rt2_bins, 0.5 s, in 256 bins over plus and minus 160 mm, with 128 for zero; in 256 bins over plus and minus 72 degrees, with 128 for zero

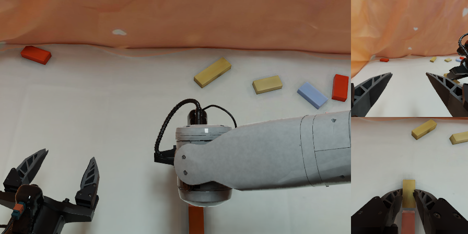R 411 -22 24, 42 3 -91, 5 -100 -1, 26. L 354 193 125, 95 -16 -28, -16 -99 2, 79. Camera 94 0 793, 46 2 -89, 5 -100 0

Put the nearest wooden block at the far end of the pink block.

0 120 128 123 128 128 128 255 128 128 128 128 128 128 0
